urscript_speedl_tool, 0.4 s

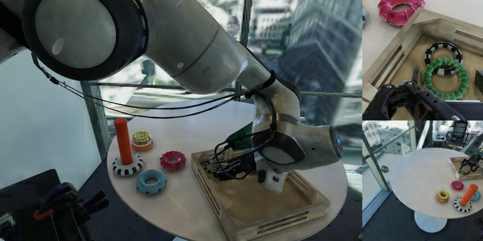R 132 468 520, -52 67 53, 73 2 69, 77. Camera 495, -1 48 88, 100 1 0

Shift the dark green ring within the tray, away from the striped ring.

speedl(in_tool([-0.002, 0.000, 0.009, -0.01, 0.00, 0.00]), a=5)
rq_move(35)
